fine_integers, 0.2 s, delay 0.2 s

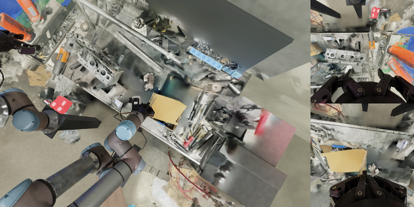R 434 -223 161, 55 2 -84, -11 99 -5, 0. L 371 339 421, 51 -1 -86, 1 100 -1, 88. Camera 362 -325 1170, 10 7 -99, 54 -84 0
43441,-22323,16136,-1667,25584,-204,45,37143,33888,42127,96,26115,-102,8758

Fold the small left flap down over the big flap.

44421,-25409,15380,-1840,25724,286,52,37145,33888,42130,96,26114,-102,8760
